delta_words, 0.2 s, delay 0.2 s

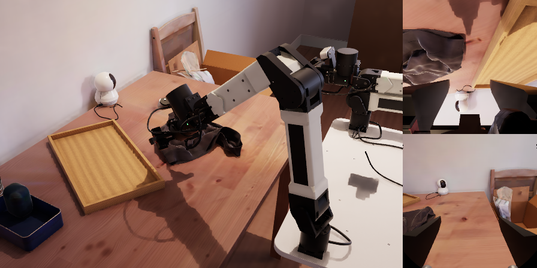R 305 553 1331, -88 6 47, 47 4 88, 88. L -92 630 1006, -45 69 56, -80 -4 -60, 59. Camera 717, 0 52 86, 100 -1 0

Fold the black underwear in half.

L left 18 down 33 away 40 tipnear 5 cw 4 tipright 6 close 2
